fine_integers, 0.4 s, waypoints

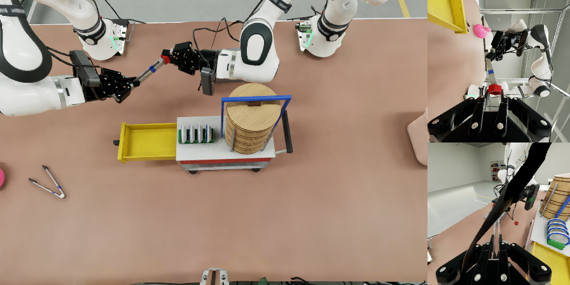R 374 -245 287, -49 72 -49, 83 56 0, 16. L 295 -139 314, -18 -98 0, 1 -1 100, 32. Camera 829 27 933, -35 -2 -94, 0 100 -2
37361,-24541,28683,-10045,-18860,-5873,1633,29461,-13869,31357,15705,-1386,-1524,3204

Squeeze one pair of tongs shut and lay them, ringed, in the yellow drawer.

37058,-24492,28539,-10143,-18875,-5888,1,29342,-14008,31461,15688,-1423,-1513,40
